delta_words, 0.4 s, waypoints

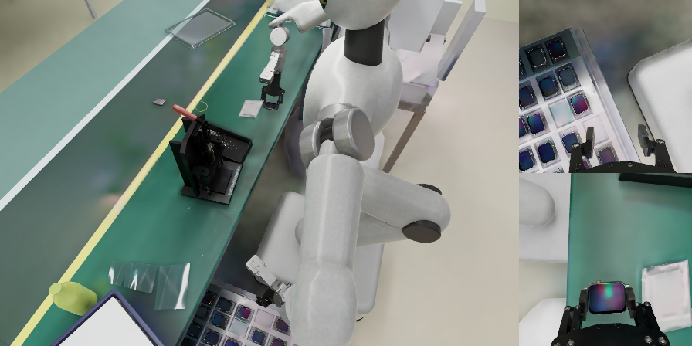R 48 851 941, -11 90 -41, -96 1 29, 47. L 20 1041 257, -34 88 34, 67 -3 74, 54. Camera 1249, 0 82 57, 100 0 0

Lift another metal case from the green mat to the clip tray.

R left 16 near 52 ccw 29 tipleft 1 close 11 L right 3 up 58 away 43 tipaway 4 cw 13 tipleft 4 open 1
